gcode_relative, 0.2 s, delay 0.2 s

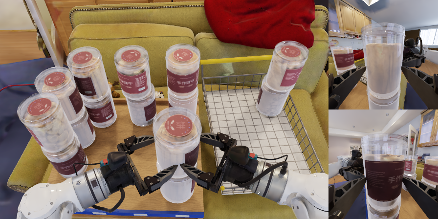R 363 -38 380, 43 90 -2, 90 -43 -1, 87. L 361 32 379, 47 -88 -2, -88 -47 1, 87. Camera 4 -1 966, 65 4 -76, 1 -100 -4

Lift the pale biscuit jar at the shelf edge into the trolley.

T1 G91 G1 X-0.7 Y0.2 Z-0.2 A-0.1 B0.1 C0.0 S87.4
T2 G91 G1 X0.0 Y0.0 Z0.0 A0.1 B0.3 C0.1 S87.1
